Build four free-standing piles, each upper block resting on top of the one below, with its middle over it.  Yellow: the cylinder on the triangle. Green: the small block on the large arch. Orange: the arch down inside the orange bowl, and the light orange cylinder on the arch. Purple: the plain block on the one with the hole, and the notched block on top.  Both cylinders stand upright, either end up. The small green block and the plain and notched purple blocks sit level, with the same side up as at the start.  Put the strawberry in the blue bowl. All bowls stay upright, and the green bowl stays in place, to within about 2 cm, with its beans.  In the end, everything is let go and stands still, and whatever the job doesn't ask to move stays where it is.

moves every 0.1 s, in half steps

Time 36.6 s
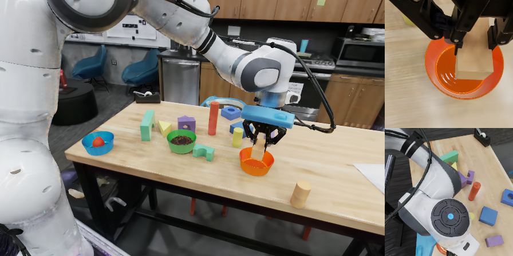C530 R558604397500600500411500546032e454496355

R494498498
R494498498
R494498498
R494522498
R494542498
R494556498
R496550499
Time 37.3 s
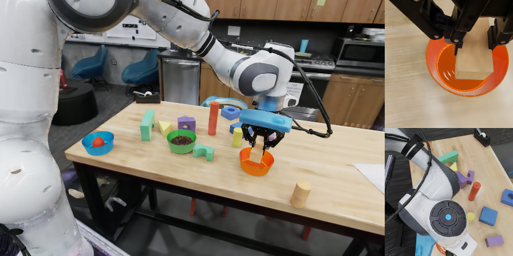C530 R557608396500600500412500547032e455496355

R500550500
R503546503
R502542505
R502540505
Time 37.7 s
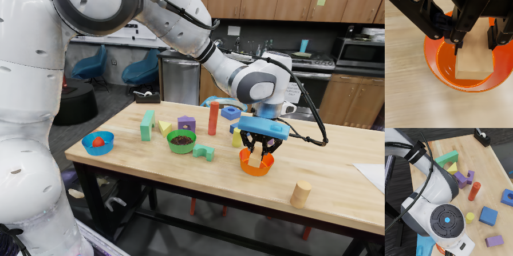C530 R557613396500600500412500547032e456497356

R502536505
R502534505
R502532505
R502532505
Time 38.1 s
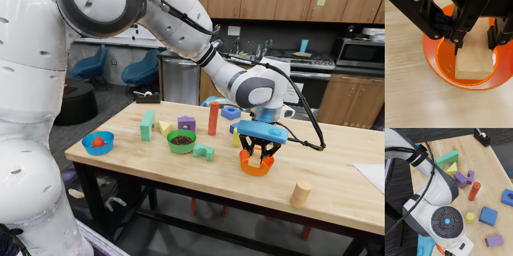C530 R556616396500600500412500547032e457498357

R502528505
R502524505
R504518506
R504516506
